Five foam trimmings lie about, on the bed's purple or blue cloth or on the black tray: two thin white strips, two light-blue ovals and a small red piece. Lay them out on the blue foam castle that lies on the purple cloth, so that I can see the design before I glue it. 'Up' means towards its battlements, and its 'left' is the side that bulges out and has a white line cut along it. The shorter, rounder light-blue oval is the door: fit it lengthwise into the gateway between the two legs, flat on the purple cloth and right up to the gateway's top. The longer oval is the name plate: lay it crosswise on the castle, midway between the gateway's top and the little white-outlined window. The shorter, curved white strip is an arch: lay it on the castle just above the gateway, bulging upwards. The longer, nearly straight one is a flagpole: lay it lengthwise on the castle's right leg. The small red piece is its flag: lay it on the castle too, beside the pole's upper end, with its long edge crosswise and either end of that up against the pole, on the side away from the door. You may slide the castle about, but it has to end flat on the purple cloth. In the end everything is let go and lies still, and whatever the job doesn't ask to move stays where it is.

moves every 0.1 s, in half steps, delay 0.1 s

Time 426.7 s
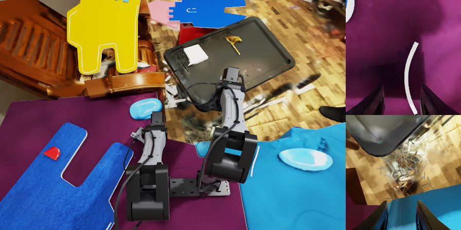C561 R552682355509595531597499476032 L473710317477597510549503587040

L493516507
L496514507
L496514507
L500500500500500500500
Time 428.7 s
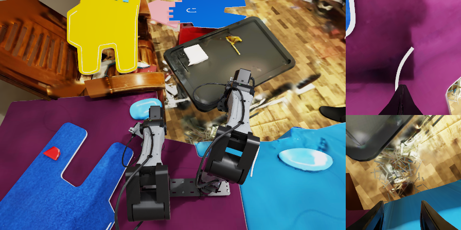C561 R562682353512594532595498469040 L472702322476596513548500588000

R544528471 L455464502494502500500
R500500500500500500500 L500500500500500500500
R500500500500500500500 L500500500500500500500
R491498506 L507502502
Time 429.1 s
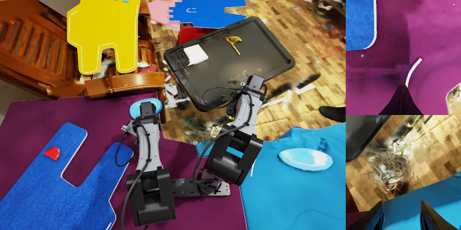C561 R570684350514594531594497466040 L468698321475596510546502589000

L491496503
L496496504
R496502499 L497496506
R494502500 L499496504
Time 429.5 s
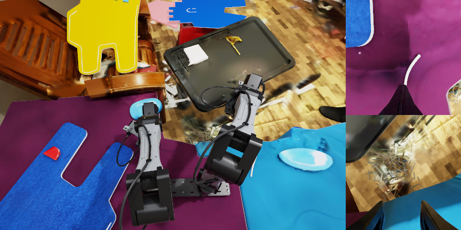C561 R569684351514594532594497466040 L468698320475596510546503589000

R497502500 L501498504503504500540
R496502499 L503500503503510500540
R496502499 L508504500503520500524
R496502499 L513508502503528497500
R496502499 L513508504503526497500
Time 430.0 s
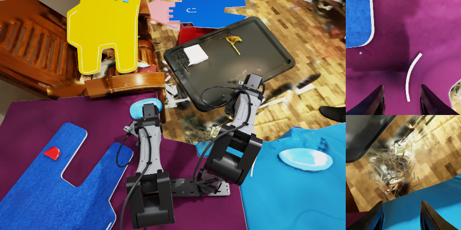C561 R569684351514594532594497466040 L468698319475596511549503587039

R496502499 L514508509504528496500
L517508509504530496500
L517506509504528496500
L517504512506526497500
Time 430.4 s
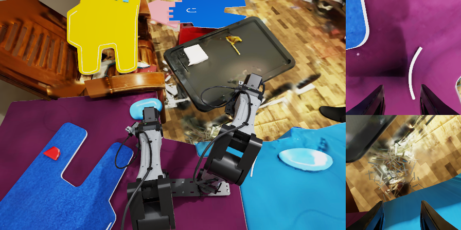C561 R569684351514594532594497466040 L470700318477596514559503581039

L514502514506518497500
L511500514504512496500
L508498514504508496500
L507498513504506496500
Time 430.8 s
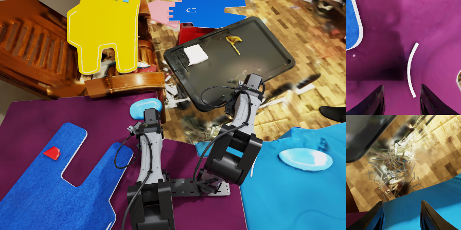C561 R569684351514594532594497466040 L471701318478596516565502576039

L505498514504506496500
L505498514506504497500
L507498513506504497500
L507498513504504499500
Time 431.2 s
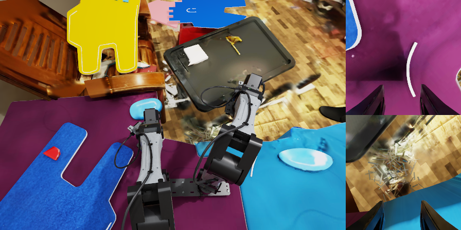C561 R569684350514594532594498466040 L471701318479596516566502575039

L505498511
L505498511
L503498511
L503498511
L503498511
L503498511
L503498511
L504498510
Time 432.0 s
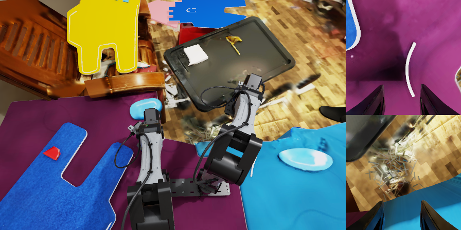C561 R569684350514594532594498466040 L471700318479596516566502575039

L503500509
L503500506
L504500504
L503500503
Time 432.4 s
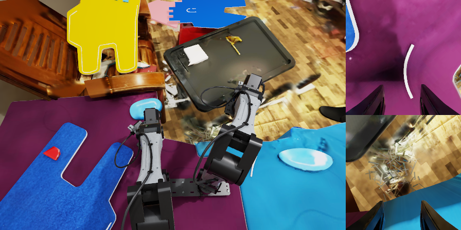C561 R569684350514594532594498466040 L471700319479596518566501575039

L503500503
L503500503
L503500503
L503500503
L503500503
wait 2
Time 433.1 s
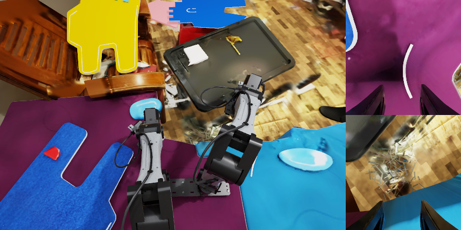C561 R569684350514594531594498466040 L471701319479596518566501575039

hold
L500504503
L499510504
L497516503
L497518500
L497520500499498499500
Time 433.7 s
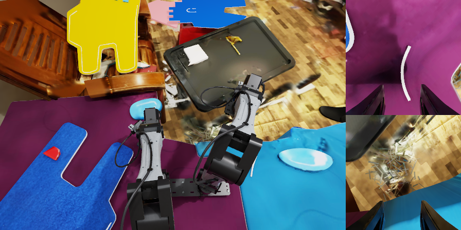C561 R569684350514594531594498466040 L471702320480596518567500574039

L496518501
L496520501
L494518500
L494520500
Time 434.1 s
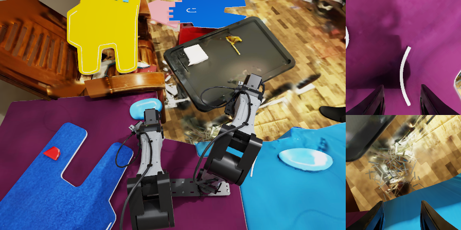C561 R569684350514594531594498466040 L471704321480596518567500574039

L494520500
L496522499
L496520499
L494518500
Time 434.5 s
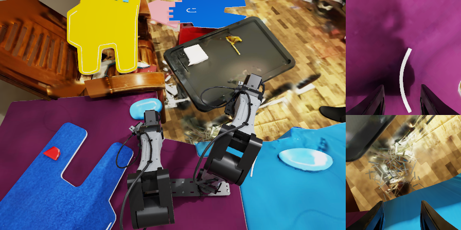C561 R569684350514594531594498466040 L471707321480596517567500574039

L494518500
L494520497
L496522496
L497520494
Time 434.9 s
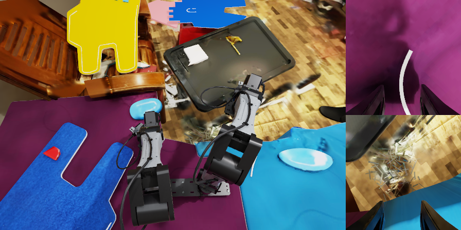C561 R569684350514594532594498466040 L471710321480596517567500574039

L497518494
L497516494
L499516493
L499518493
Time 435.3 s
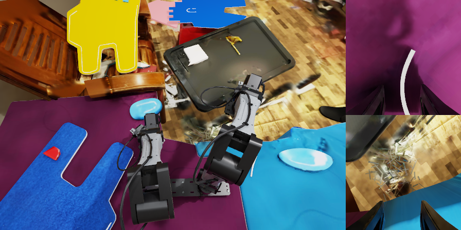C561 R569684350514594532594498466040 L471712321480596518567500574039

L499524490
L500500500500500500500
hold
L500498500
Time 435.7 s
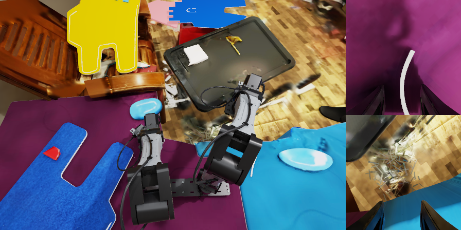C561 R569684350514594532594498466040 L471712321480596518567500574039

hold
L499500499500500500460
L499500499500500500460
L499500499500500500485
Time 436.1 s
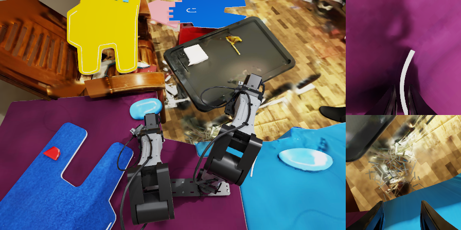C561 R569684350514594532594498466040 L471712321480596518567500574009

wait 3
R509502497 L497490508
R517504492 L494480520
R531510484500502500500 L493454521
R543516478501502499500 L495432518
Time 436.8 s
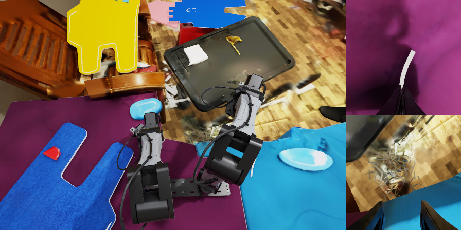C561 R570684349514594531594498465041 L471710322480596519568500574003

R550518474501502499500 L490422507
R553516474504500499500 L487424496494498500498
R553514474 L466450488492496500498
R550516471506498497500 L449472485490494498498
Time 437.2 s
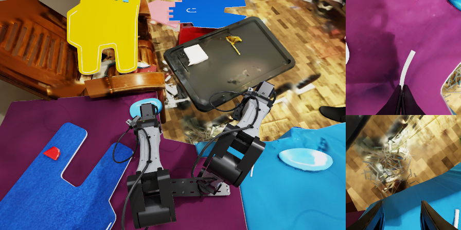C561 R579687342514594530591499459041 L468697326479595522567498575003

R546518470506496497500 L431488486490494498498
R544518465506496497500 L425492492493498498498
R542514463504496496500 L422490497496500499498
R540510461504496496500 L421488501
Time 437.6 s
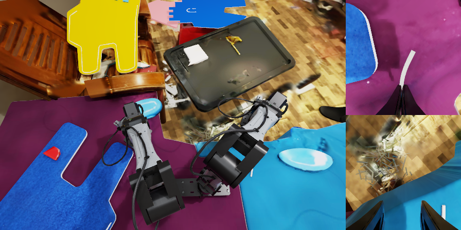C561 R585690336515594530590500457041 L457697323479597515561500580003

R535508458504496496500 L419486503503504500498
R532508455507496496500 L418486501504504501498
R525508451507496496500 L418486496506504503498
R519508451506496497500 L417486494504504504498
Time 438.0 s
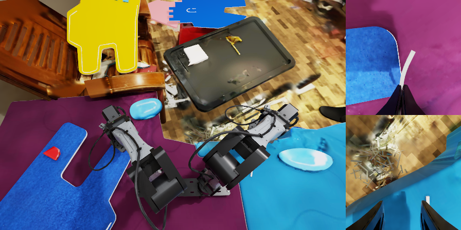C561 R591693327516594531589500453041 L444696321480597514558501582003

R512504449504494496500 L418486490504504504498
R507504449504494496500 L417486489503504503498
R498506446504494496500 L417488483503502503498
R491510448506494497500 L417488480
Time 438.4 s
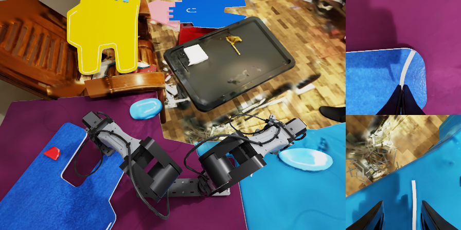C561 R593694316517593531587500451041 L431696316479597512555501583003

R487516449504494499500 L420490475504502504498
R485518450504494499500 L421488473506502503498
R484520454503494497500 L421490470
R482522456504494496500 L421490470503502503498
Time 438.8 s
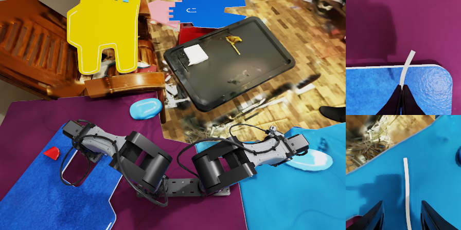C561 R591697306518593532586501449041 L418695310479597512553501585003

R485520464504494496500 L423492466
R488518470504494496500 L426492463503502503498
R492512480504494496500 L429492458
R493508487504494496500 L432494455504502501498
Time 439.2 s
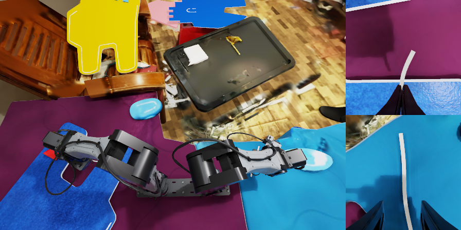C561 R587700299519593532585501448041 L407695302478597512551501586003

R499504496503492497500 L433498454504502501498
R500500503504492499500 L437502452
R503500506504494499500 L442506448503502500498
R501500504 L443508447
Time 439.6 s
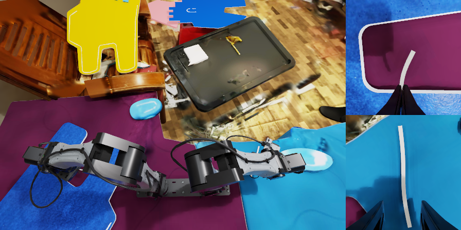C561 R587701297519593532586500449041 L396695293477597512549501587003

R501500504 L449508447503502500498
R501502504 L456508454
R501502504 L465506464503502500498
R501502504 L472504471
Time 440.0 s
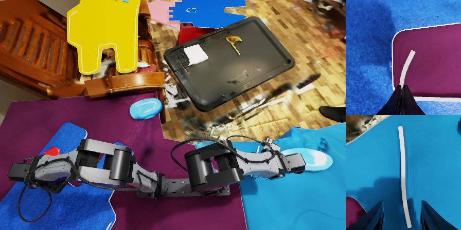C561 R587701297519592533586500449041 L388697283477597511547501588003

R501502504 L476504478
R501502504 L479504481
L483504486
L488504487504500499498
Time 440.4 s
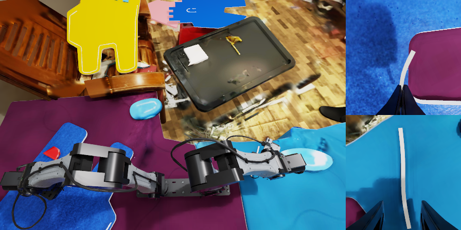C561 R587701297520592533586500449041 L385698279476596511548502588003

L490502493
L490502493
L489502491
L486502488
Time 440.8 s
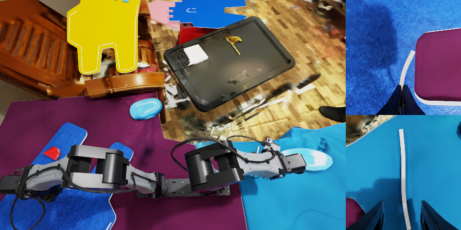C561 R587701298519592534587500450041 L384698277476596511547502588003

L489502491
L492502497
L496502501
L497502503
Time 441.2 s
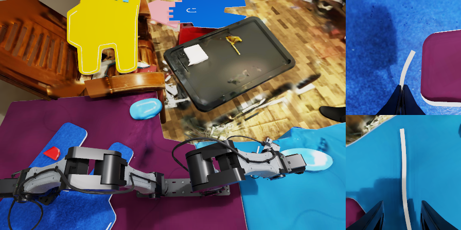C561 R587701298519592534587501450041 L382699275476596511547502588003

hold
hold
hold
R500504503 L499506501503498497498
R503508506 L499512501
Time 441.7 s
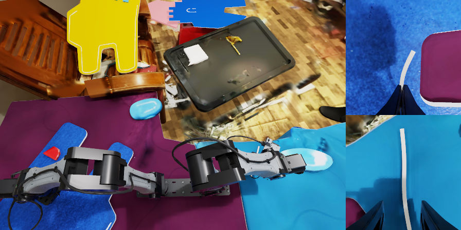C561 R587701298519592534587501450041 L382699275476596512548501588003

R503514509 L500516500501496499498
R501514507 L500512500
R501514507 L500516500500494500498
R504514510 L500520500501494499498
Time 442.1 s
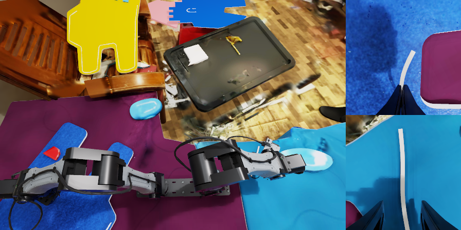C561 R588703298519592535587501450041 L382700275477597512548500588003

R503516511 L503526500500494497498
R501514510 L506526500500494497498
R503514509 L506526500500494497498
R504514507499502501500 L506526500500494497498
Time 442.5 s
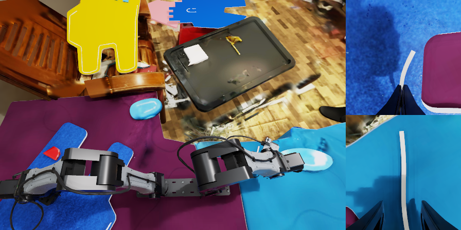C561 R588704300519592535587501451041 L382702275477597512547500589003

R503518509 L504528501
R501514507 L506526500
R500514506 L507526502
R500516503 L507526502
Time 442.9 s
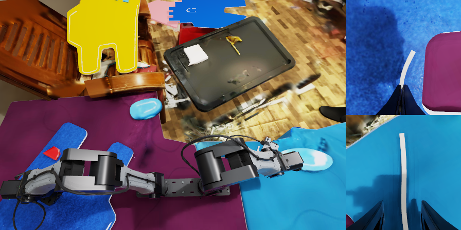C561 R589706301518592535587502451041 L382704275478597512546499589003

R499522501 L507528502
R499518501 L506524503
R500514503 L504524501
R501512501 L504526501
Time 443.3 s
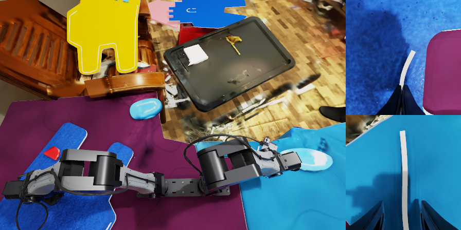C561 R589709301518592536587502451041 L382706275478597512545499589003

R501514501 L504530501
R497518500 L504524501
R497520500 L504518501
R493520498 L504512501
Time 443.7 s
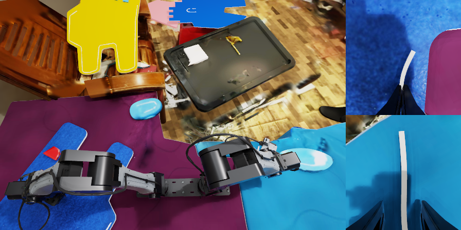C561 R589710302518592536587502451041 L382709275478597512545499589003

R492518497 L504512501
R500500500500500500500 L500500500500500500498
R500500500500500500500
hold
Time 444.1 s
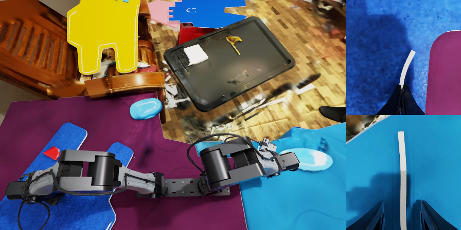C561 R590711302519591536587501451041 L382709275478597512545499589003

hold
R499500501500500500460 L500500500500500500530
R499500501500500500460 L500500500500500500530
R496500501499500501484 L500500500500500500519
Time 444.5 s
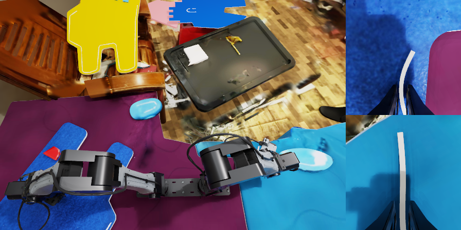C561 R590711302520591536587501451011 L382709275478597513546499589021

hold
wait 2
R507492504 L490492498
R518482507 L482484498
R521456507 L480460500
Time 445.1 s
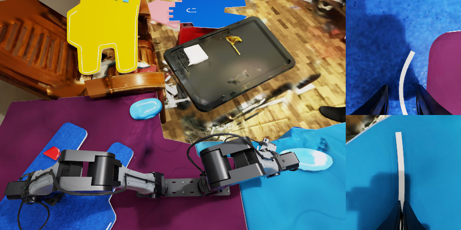C561 R590711302519591536587501451004 L381708275477597513546499589031

R521434507 L489444500
R504426510500498500497 L503438509500504497500
R490422515499494501497 L511434517500510497500
R471442533500484503497 L521448539500522497500
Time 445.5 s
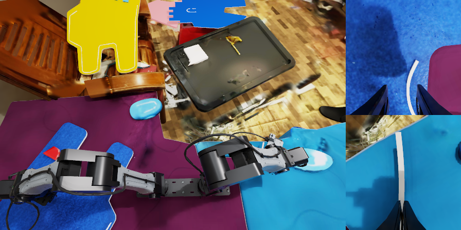C561 R593702304520591537588500452004 L378701275477596513546499589031

R458462549499476504497 L524458557500534500500
R445482558499470504497 L528468578501544504500
R445486561499466501497 L528474587503550506500
R448482561500466497497 L530478585503552506500
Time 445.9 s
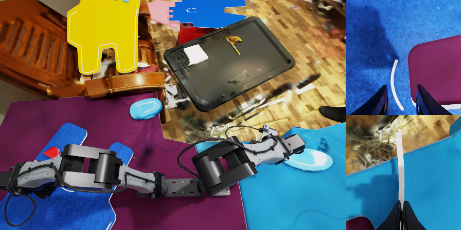C561 R586698312512592539594502466004 L380698283481597516559499581031

R449482560501466496497 L537484581503554503500
R447482557501466496497 L541488580503554503500
R444482554501466496497 L542488579504554501500
R438482551503464497497 L545486579504554501500
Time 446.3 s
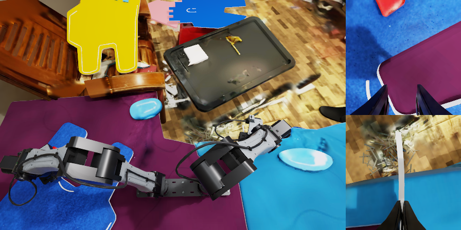C561 R576697322503592540599503486004 L384697295485596521578499563031

R437482547504464496497 L545484576506554503500
R434482544504464496497 L547484574504554504500
R431484541504462496497 L547484574506554503500
R427486537503462497497 L551486573506554503500
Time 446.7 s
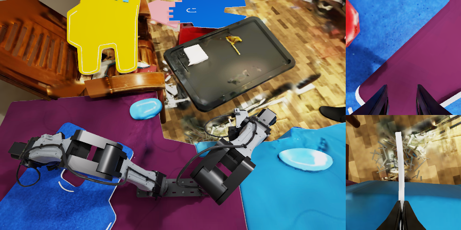C561 R565696330495592540600502507004 L389697306491596526592498540031

R426486533503462497497 L552486572504554501500
R422486528504462499497 L552486572504554501500
R420486524504462499497 L554486570506554500500
R419486517504460499497 L553486569507554502500
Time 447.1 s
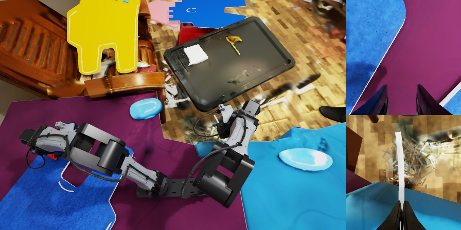C561 R552696336487592538596502529004 L395697317498596528599498514031

R418488513504460499497 L551486567507554502500
R416488508504460499497 L551488567506554500500
R415490504503460500497 L553490566504554499500
R414492497503460500497 L554496565504554496500
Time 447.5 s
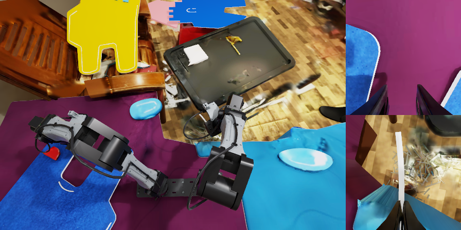C561 R539695339479591535587501549004 L401695328503595530599501488031

R415492493503462500497 L560502562503554494500
R417492486503460500497 L563502559503554494500
R417494480501460501497 L564500558503554494500
R418496473501460501497 L564498558503554494500
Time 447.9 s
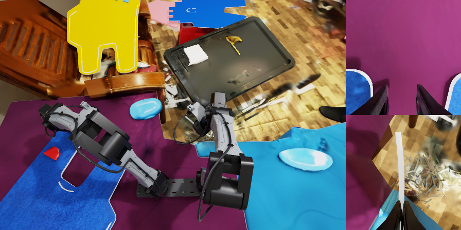C561 R525694338472591530573501568004 L408695338511595529592501462031

R419496470501460501497 L563500556503554492500
R419494465501460501497 L567500555503554492500
R421494462501460501497 L568502554502554490500
R426498458501460501497 L571502551500554492500
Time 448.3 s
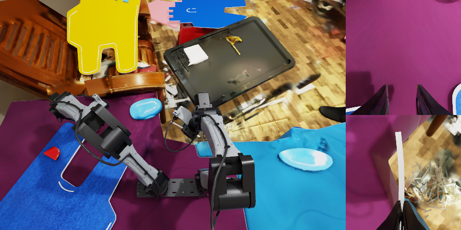C561 R511694334466591522556501583004 L415695347519595526579501438031

R429502452501460501497 L571504551500554492500
R432510449501460501497 L576510547499554490500
R434516446501460501497 L576514544499554490500
R441518451503462503497 L574518540499550490500
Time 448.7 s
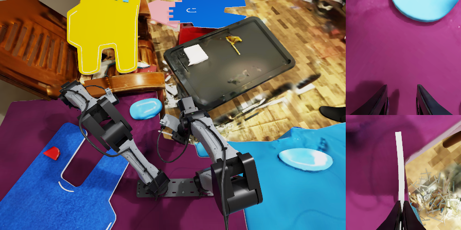C561 R499695326462592513536502593004 L424696357526594521559502419031

R450516459506466503497 L569518531499544490500
R460512470506474503497 L559516524497538491500
R466510477506478503497 L551512518497530491500
R473510481504482504497 L545510512497526491500
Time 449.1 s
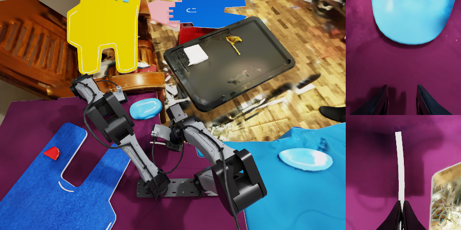C561 R491698319460592505518502598004 L431699364531594515540501408031

R478510483504484504497 L541508508497520491500
R482510484503488503497 L538506505496518493500
R482508487503488503497 L534506503496514493500
R487504493503492503497 L530504499496510493500
